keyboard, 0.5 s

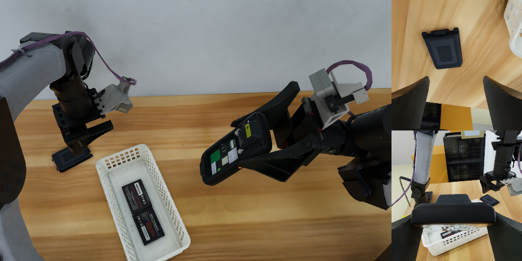R 91 433 262, -97 -23 -4, -6 8 99, 75. L -257 634 382, 3 100 -5, 47 -5 -88, 70. Camera 723, 3 84 54, 100 -3 0

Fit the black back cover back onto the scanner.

R> x41 L> a3 f19 w4 q2
